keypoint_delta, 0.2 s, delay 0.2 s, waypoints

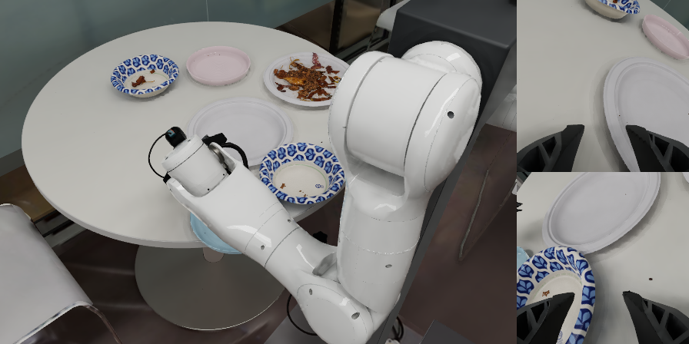R 175 680 800, -77 63 8, 46 47 75, 38. L -143 696 740, -18 59 78, 78 -41 48, 33. Camera 764, 0 71 70, 100 0 0

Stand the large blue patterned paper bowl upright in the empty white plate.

R503503496507509488502508479 L499505505499502498506498503
